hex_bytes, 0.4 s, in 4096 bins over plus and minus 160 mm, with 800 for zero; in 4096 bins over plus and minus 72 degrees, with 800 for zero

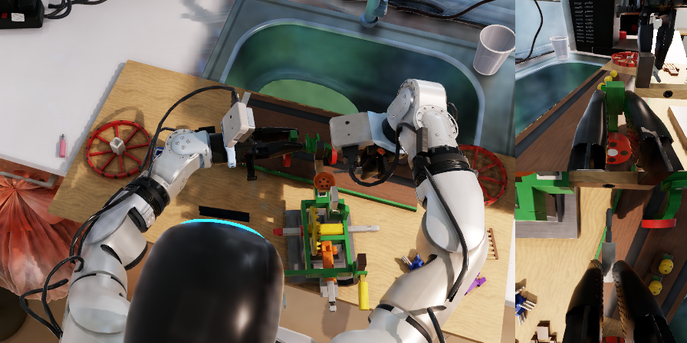R 166 762 417, -26 96 -2, -4 1 100, 10. L 55 761 467, 99 1 14, 14 0 -99, 14. Camera 860, 0 88 47, 100 0 0

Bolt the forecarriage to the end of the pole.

800800800800800800FFF8017F87F8802803803FFF
